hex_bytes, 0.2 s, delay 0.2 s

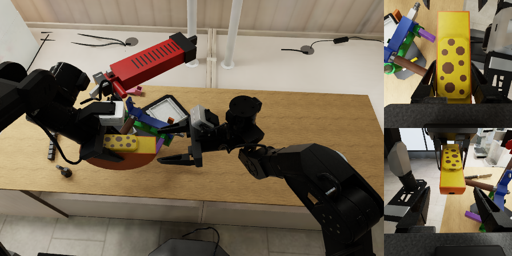R -65 509 273, -99 5 -10, -10 6 99, 69. L -161 512 265, 54 84 -1, 10 -7 -99, 46. Camera 774, 0 85 53, 100 0 0

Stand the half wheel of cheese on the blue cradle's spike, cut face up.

7F88188EA80F8137DA4B97FF7FC8028008008009C6
